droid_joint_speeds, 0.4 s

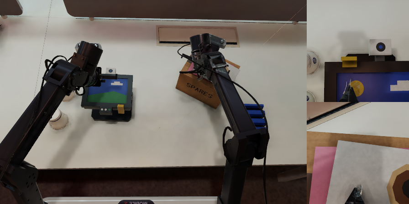R joints 13 121 117 -55 25 32, 524 -265 157, 52 -31 -80, -46 -89 4, 0. L joints -26 107 114 -66 -13 -20, 441 136 203, 51 -3 -86, -5 -100 0, 0. Camera 8 -11 957, 41 -6 -91, -2 -100 6

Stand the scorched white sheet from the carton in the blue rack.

[0.03, 0.01, 0.05, 0.02, 0.01, 0.00, 1.00, 0.03, 0.10, 0.08, 0.02, 0.01, 0.02, 1.00]
